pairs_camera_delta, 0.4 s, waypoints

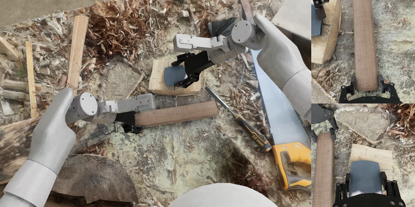R 68 -90 1165, -68 32 66, -12 -94 33, 60. L -49 47 1170, 57 13 81, 16 95 -27, 47. Camera 1164, 0 -27 -96

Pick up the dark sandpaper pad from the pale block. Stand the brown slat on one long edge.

R: position x=+1 y=+24 z=-28 rotation rx=+1.4 ry=+3.5 rz=+11.2 grip=-41 | L: position x=+6 y=+24 z=-18 rotation rx=+0.0 ry=-2.0 rz=-6.3 grip=-43
